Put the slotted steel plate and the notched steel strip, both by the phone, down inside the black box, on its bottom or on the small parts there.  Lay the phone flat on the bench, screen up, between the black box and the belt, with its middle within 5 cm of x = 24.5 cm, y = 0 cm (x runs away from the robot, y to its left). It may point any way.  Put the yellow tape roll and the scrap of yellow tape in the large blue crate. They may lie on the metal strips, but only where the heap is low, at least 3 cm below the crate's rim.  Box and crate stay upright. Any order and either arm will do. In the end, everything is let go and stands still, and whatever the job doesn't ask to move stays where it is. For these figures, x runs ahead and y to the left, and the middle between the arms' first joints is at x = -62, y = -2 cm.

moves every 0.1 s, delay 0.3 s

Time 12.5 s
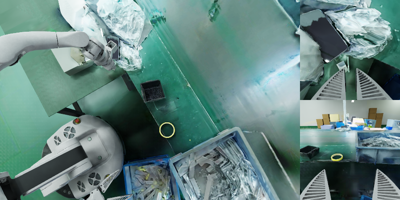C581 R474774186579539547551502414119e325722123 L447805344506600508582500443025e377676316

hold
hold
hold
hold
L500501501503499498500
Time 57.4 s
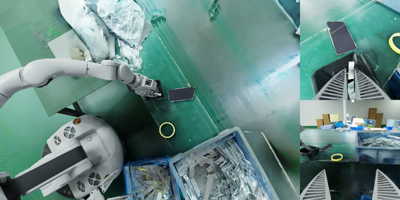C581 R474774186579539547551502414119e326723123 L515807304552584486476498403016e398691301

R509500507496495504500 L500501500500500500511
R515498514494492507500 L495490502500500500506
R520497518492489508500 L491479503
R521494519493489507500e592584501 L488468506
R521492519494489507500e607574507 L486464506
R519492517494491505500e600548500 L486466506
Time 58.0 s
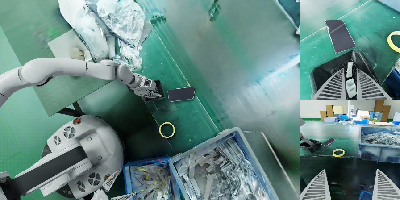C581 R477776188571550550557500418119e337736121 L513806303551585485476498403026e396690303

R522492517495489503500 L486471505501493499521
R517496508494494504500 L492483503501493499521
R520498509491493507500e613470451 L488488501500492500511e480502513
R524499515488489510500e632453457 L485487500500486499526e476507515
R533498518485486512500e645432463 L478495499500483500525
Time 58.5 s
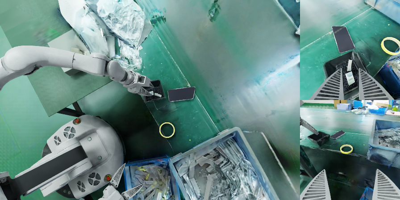C581 R485775196556561556570501429119e381760116 L506792305553584488481498402040e385682312

R539497524485490511486e639415470 L480497499500485500537
R545496523485496509486e623404481 L485495498500486500527
R546496517487502506495e594413495 L488495498500488500513
R546497516489506502483e570437511 L491495498500491499521
R543491522494508498483 L492495498500491499520
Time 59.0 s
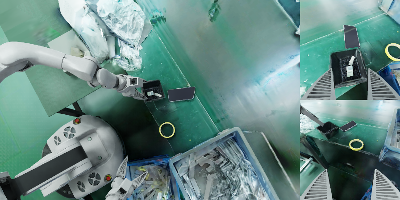C581 R488779209535575556581506442108e420746104 L498786304555584502506499400086e376684317

R533488535498506498493 L491495498500490499510
R525482528501504497500 L495497498500494499500
R516487529501503499484e522499529 L498498499500497500509
R511505530497504503484e524497535 L498498500500496500509
R520497538498505502493 L498497498500496499505
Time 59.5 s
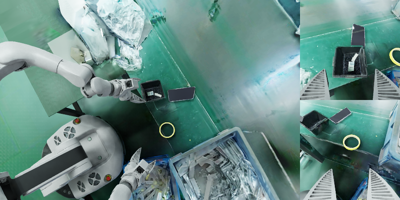C581 R502784218533585541576502435086e450728112 L493784304554583512522499403111e373686319

R517489528501503500500 L499498498
R519486527501503499484
R513503530498504502484e522477529
R518498538498505501493 Le501490499
R518487528501504499500 Le502489499
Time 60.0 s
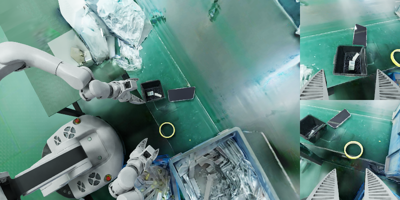C581 R506787231531588535572502431065e460725126 L492784303554583515527500404119e372686319

R514494526500504501481 L505491500
R512509527497505504481e512487538 L503494499
R515507535497505503492 L501498498
R510498526499503501500 L501498499
R507510518
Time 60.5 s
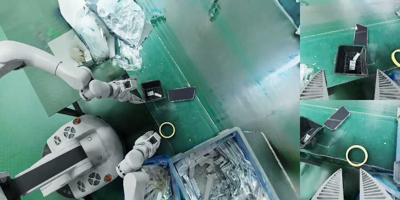C581 R512792242530591528567501426037e468718140 L492784304554583515527500404119e373684319

R510521514e502494514 Le502490499
R511522512e502493513 Le502489498
R516508514 L505492500
R509505508 L503496498
R505508504 L501499498
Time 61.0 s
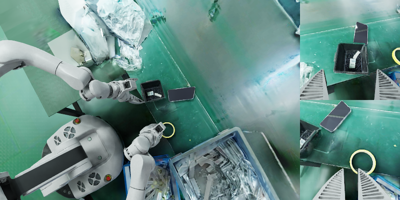C581 R516800252528593525564501423032e470716154 L491785304553583515527500404119e373683319

R506511503e501496503 L501499498
R504512502e501495503 L501499498
R507502505 L501499498e502492498
R506502504 L501499498e503490498
R505505502 L505493499
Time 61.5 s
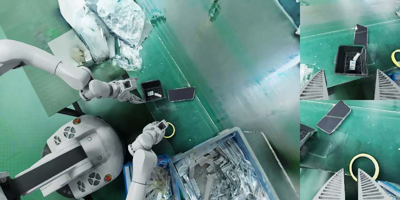C581 R520805255528593525564501423032e470715158 L491784304554583515527500404119e373681318

R504506501 L504495499
R503506501 L501499499
R503507501
R502505501
R501503500e502495499
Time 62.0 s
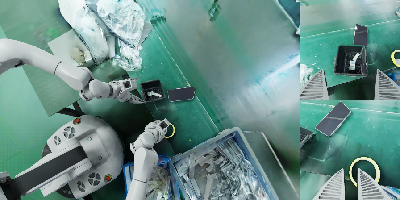C581 R522806257529592526564501423032e470714160 L492784304554583515527500404119e374679318

R501502499e502495498 Le502494499
R502496503 Le502494499
R500497503 L503495499
R499498502 L502497498
R499499502 L501499498
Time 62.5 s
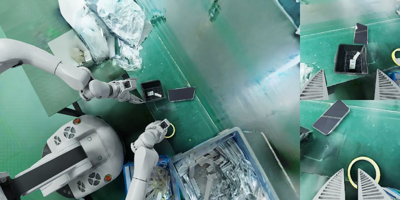C581 R523808256529592525564500423032e470714161 L491784304553583515528500404119e374678318

R500499502
R500499502
R500499502
R500499502
hold
R499499501
R499499501
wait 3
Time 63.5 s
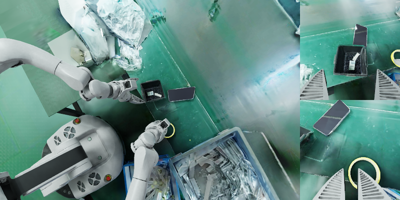C581 R523808256529592525564500423032e470714161 L492784304554583515527500404119e374678318

R501503502
R501506503
R501508503
R501507501
R501507499
R501508498
R501509498
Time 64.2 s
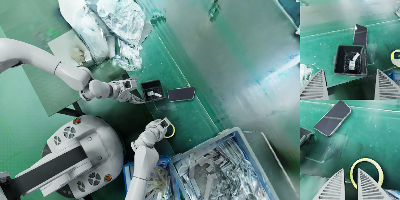C581 R523809258529592526564502423032e470714162 L492784303554583515527500404119e374677318

R501509498
R501507498
R501505498500500499467
R502503499500500499467
R501503498499499500488
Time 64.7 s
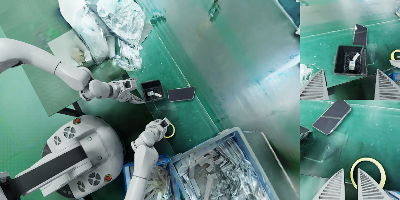C581 R523812258529592526564502423032e469715162 L492784303554583515527499404119e374677318

R501503498499499500495
R501502498499500499495
R501502498499500499495
R500503498
R500503498
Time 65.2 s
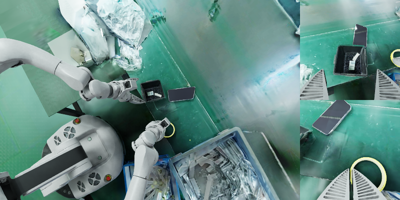C581 R523812258529592526564502423006e469716162 L492784303554583515527499404119e374677318

R500503498
R500503498
R500503498
R500502498
R500502498
R500502498
R500502498
R500502498
R501502498
R501502498
R501491497
R502480495
R502462495
R503448495
R505442494
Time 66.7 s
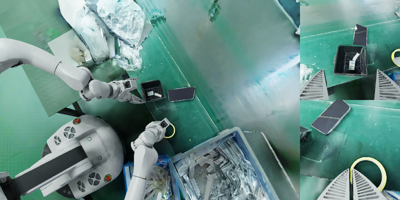C581 R523811257530592525564500423006e470714161 L492784303554583515527499404119e374677318

R506441492
R511445486
R516448480
R520463475501502500495
R521475474501505500495
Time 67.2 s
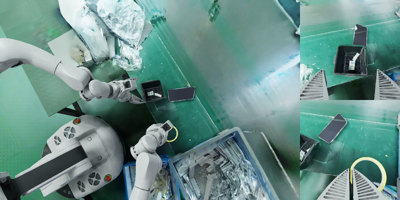C581 R525787252529592525564501423006e473704156 L492784303554583515527499404119e374677318

R520483473500506500495e501482484
R521488473501506500495e500483484
R525487476502506500495
R524492473501505500495
R513497483
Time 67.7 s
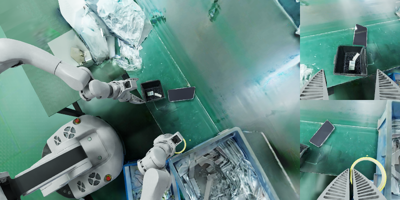C581 R534775238530593522559500419006e474696149 L492784303554583515527499404119e374677318

R514498482500503500495
R519498476500504500495
R524498469500505499495e499494488
R514498481e499493492
R517493483501503499495
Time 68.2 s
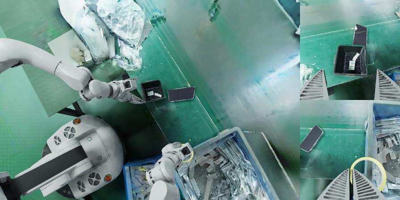C581 R543773228532592521553501415006e474694143 L492784303554583515527499404119e374677318

R522494478501504500495
R524497470500505500495
R513498482
R513499481500503500495
R518499475500504500495
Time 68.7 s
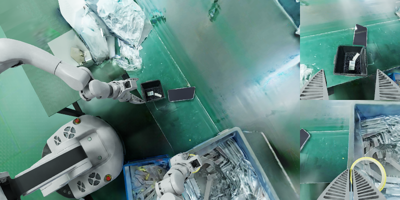C581 R552773215534592519547501412006e473692140 L492784303554583515527499404119e374677318

R523499469499505500495
R513498482
R512505486500502500495
R517513482500503500495
R519518476500504500495
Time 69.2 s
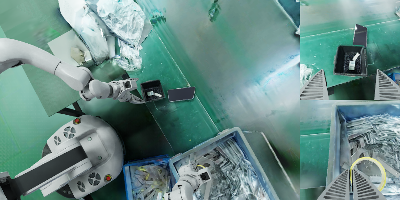C581 R561773204535592516540501409005e473693138 L492784303554583515527499404119e374677318

R512526485
R508533493
R507536496
R506536498
R504533500e499520513
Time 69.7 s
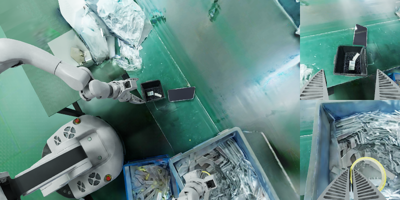C581 R568782195536592515537501407005e473696139 L492784303554583515527499404119e374677318

R503528501e499518513
R500526501
R501513501
R501510501
R503511501
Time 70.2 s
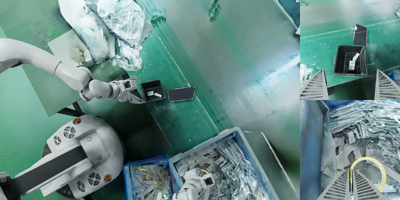C581 R570798194536592515536501407005e472704143 L492784303554583515527499404119e374677318

R502511501
R502508501
R502506501
R502506501
R501506501
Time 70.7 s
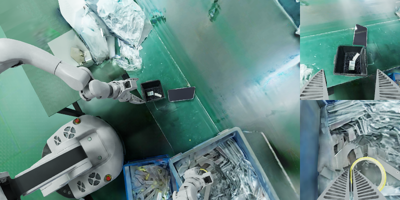C581 R571804195536592515536501407005e472707145 L492784303554583515527499404119e374677318

R501505500
R502505500
R502503500e500503507
hold
hold
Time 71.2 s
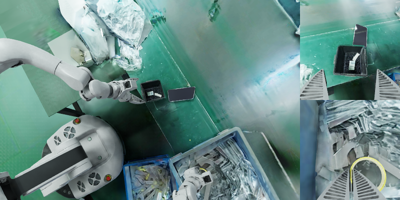C581 R571807195536592515536501407005e472709146 L492784303554583515527499404119e374677318

hold
hold
hold
hold
hold
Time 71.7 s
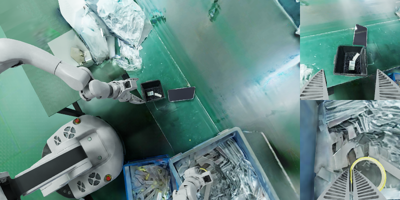C581 R572808195536592515536501407005e471710147 L492784303554583515527499404119e374677318

R500499501500500500523
R500499501500500500523
R500499500500500500517
hold
hold
hold
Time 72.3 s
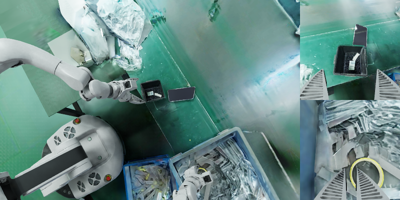C581 R571808195536592515536501407025e471710147 L492784303554583515527499404119e374677318

hold
R499489500
R497478500
R495462501
R494451500
R494445500
R493444500
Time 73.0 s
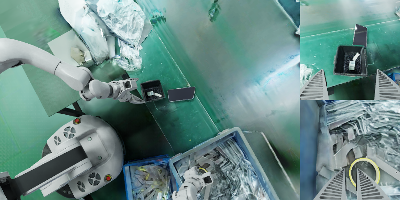C581 R571802194536592514537500407027e472707145 L492784303554583515527499404119e374677318

R490449510501502499500e501487493
R487455520501503497500e500493493
R483480528501505496500
R486493532502508493500
R486499532503508493500
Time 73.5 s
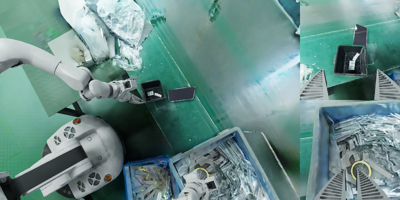C581 R567775196538592514535500406027e472698139 L492784303554583515527499404119e374677318

R485502532503508494500
R485504534503508494500
R483505536502508494500
R495490527503505495500e504470508
R499480531504505493500
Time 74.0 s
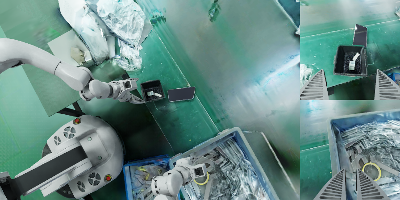C581 R560772210550586510522498402027e471700136 L492784303554583515527499404119e374677318

R492494533503507492500
R487497540503507492500
R491500539503508489500
R493507537503509486500e501483555
R495517528503505484500
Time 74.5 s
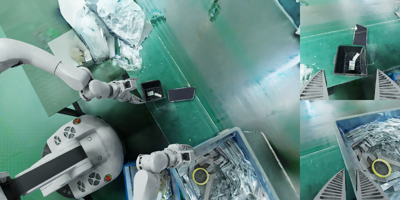C581 R554774224559580505510499400027e473690143 L492784303554583515527499404119e374677318

R501521522502501482500
R503534507500500483500
R505537501500500483500
R502526500501500490500
R502526500501500490500
